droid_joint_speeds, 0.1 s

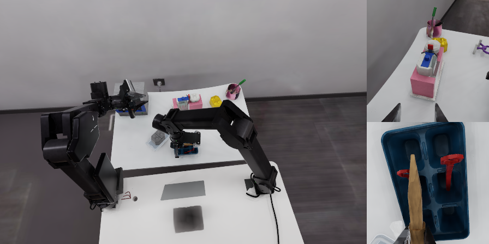R joints 57 126 85 -50 6 156, 228 15 53, 4 -7 -100, -99 16 -5, 13. L joints 0 101 56 -1 62 45, 390 147 206, 30 -89 -35, -95 -32 0, 28. Camera -115 12 931, 46 -3 -89, -10 -100 -2

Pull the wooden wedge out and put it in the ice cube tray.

[0.00, 0.01, 0.03, -0.04, -0.01, 0.01, 1.00, 0.00, 0.00, 0.00, 0.00, 0.00, 0.00, 0.67]
